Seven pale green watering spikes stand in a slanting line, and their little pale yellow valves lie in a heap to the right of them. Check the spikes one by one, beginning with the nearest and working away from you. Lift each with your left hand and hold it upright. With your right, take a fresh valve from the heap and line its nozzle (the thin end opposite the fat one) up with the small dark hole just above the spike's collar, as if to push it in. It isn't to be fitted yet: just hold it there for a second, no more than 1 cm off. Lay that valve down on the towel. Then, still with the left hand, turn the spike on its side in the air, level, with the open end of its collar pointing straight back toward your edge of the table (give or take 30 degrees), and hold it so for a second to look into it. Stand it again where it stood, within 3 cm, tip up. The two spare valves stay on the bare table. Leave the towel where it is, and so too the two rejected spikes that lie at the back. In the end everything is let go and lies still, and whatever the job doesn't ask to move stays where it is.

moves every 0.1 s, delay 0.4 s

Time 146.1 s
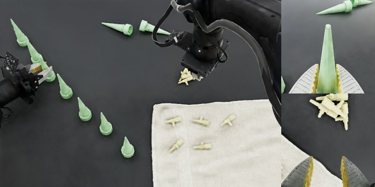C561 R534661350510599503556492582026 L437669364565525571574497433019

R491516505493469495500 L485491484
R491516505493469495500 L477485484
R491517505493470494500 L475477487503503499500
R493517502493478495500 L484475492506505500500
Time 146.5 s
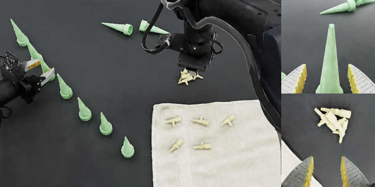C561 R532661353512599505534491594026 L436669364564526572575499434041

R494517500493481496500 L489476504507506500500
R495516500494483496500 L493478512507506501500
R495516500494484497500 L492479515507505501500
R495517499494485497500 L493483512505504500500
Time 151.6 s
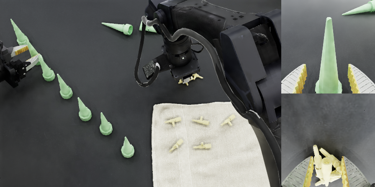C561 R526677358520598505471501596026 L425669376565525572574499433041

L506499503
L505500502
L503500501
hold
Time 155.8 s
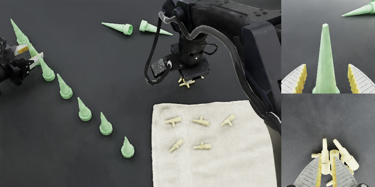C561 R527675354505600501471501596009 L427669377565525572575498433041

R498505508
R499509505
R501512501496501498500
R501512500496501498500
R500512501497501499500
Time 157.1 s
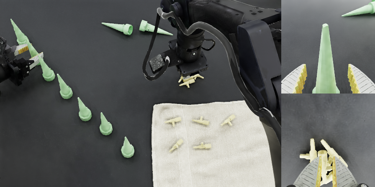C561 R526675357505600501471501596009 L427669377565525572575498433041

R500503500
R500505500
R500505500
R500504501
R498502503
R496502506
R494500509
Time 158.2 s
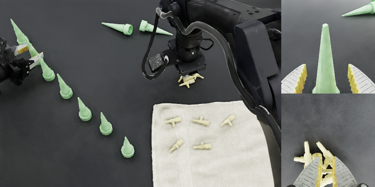C561 R526676359505600500472501596009 L427669377565525572575498433041

R494496501
R498496494
R500496491
R502496487
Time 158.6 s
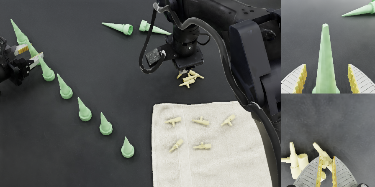C561 R525676362505600500473501596009 L427669377565525572575498433041

R500493490
R501492489
R501493490
R503493488
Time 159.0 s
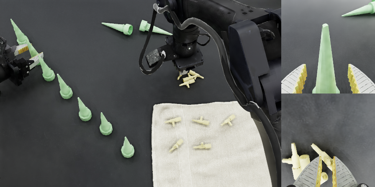C561 R525677361506600499473503596009 L427669377565525572575498433041

R503494488
R503494489
R503494492
R502494494
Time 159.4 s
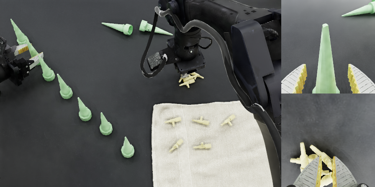C561 R526677359506600499473503596009 L427669377565525572575498433041

R501494495
R501494495
R501494495
R500494497
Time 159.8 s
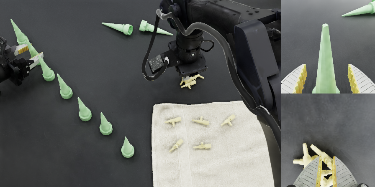C561 R526677357506600499473502596009 L427669377565525572575498433041

R500494500
R499494502
R499495503
R499496502
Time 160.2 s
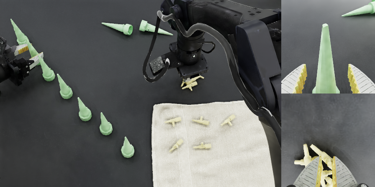C561 R527677356506600499473503596009 L427669377565525572575498433041

R499498501
hold
hold
hold
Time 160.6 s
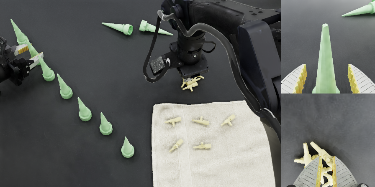C561 R527676356505600499472502596009 L427669377565525572575498433041

hold
R499503498
R498505497
R498504497
R497503498
R497501499
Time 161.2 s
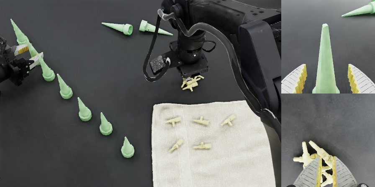C561 R527675356505600500472501596009 L427669377565525572575498433041

R497501499
R498501499500500500490
R498501499500500500490
R498501499
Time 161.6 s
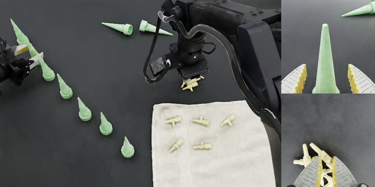C561 R527677356505600500472501596009 L427669377565525572575498433041

hold
hold
R499500499
R499499500
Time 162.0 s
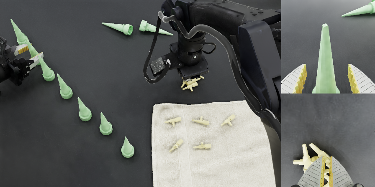C561 R527677356505600500472501596004 L427669377565525572575498433041

R497498503
R495498505
R494498508
R494498510
R494502510
R495505510
R496511507
R498515503497500499497
R499514500496500498497
R499512500497500499497
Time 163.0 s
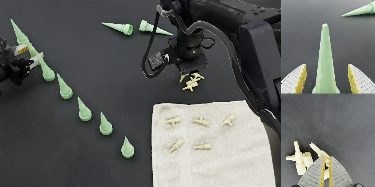C561 R526673359504600503472498596004 L427669377565525572575498433041

R499512501497500499497
R499512501
R499511501
R499510499
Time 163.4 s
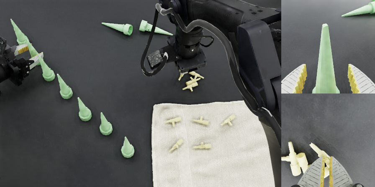C561 R525674360504600503472498596004 L427669377565525572575498433041

R499505500
hold
hold
hold
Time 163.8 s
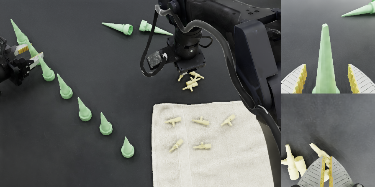C561 R525676360505600501472500596004 L427669377565525572575498433041

hold
R500501499500500500516
R500501499500500500517
R500501499500500500512
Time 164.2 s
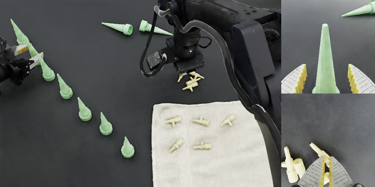C561 R525676360505600501472500596004 L427669377565525572575498433041

hold
hold
hold
R501496499
R501491499
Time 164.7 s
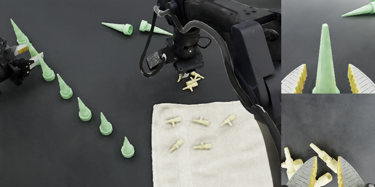C561 R525676360505600501472500596019 L427669377565525572575498433041

R500486500
R500480502
R501480503502499503500
R504483502502499505500
R510484496501497509500
R514484491500496511500
R517482492501496512500
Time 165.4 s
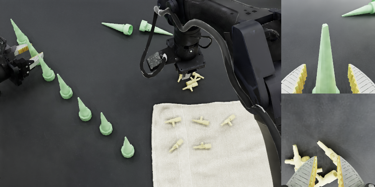C561 R525675358506600498472504596019 L427669377565525572575498433041

R515482495502496511500
R511484496502496510500
R509487497503496509500
R508487498503497509500
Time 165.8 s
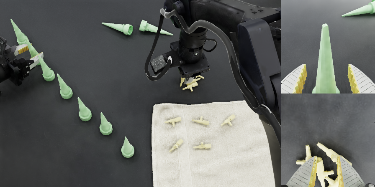C561 R527676355500600494470506595019 L427669377565525572575498433041

R509486498503497508500
R509486499503497508500
R509487500503497507500
R508487501503498505500
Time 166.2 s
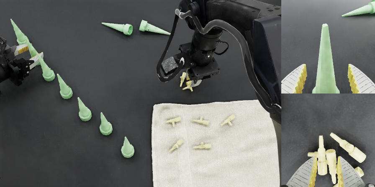C561 R531676352493599491468506594019 L427669377565525572575498433041

R506487501504498504500
R506487502504499502500
R506487502504499502500
R506487502503500502500
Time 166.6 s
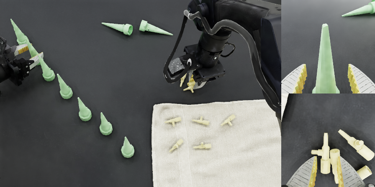C561 R532676351487599490466505594019 L427669377565525572575498433041

R506487502503500502500
R504488503503500501500
R502491502
R501496501
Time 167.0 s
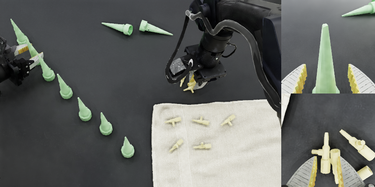C561 R532676351486598490465505593019 L427669377565525572575498433041

hold
hold
hold
hold
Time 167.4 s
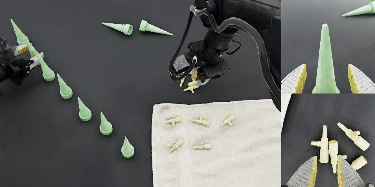C561 R533673352484598493464501593019 L427669377565525572575498433041

hold
R505503497
R509505495
R508503495
R504503499
R500504501
R500504501
